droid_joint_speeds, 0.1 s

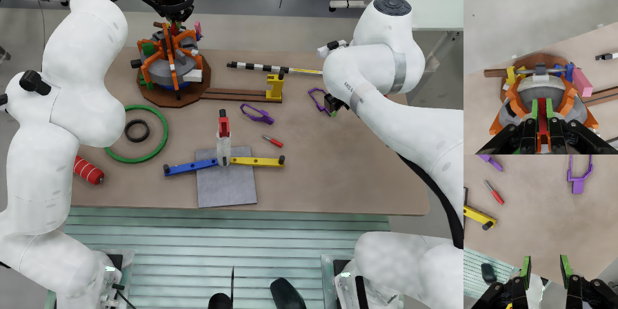R joints -5 -28 19 -137 10 110 -20, 394 -289 208, -1 0 -100, 51 -86 0, 40. L joints -25 35 11 -66 -6 105 4, 710 181 176, 6 -2 -100, -27 -96 0, 13. Camera -150 0 1036, 44 0 -90, 2 -100 1

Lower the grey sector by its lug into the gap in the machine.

[0.00, 0.00, 0.00, 0.00, 0.00, 0.00, 0.00, 0.51, 0.00, 0.01, 0.00, -0.03, 0.00, 0.04, 0.00, 1.00]
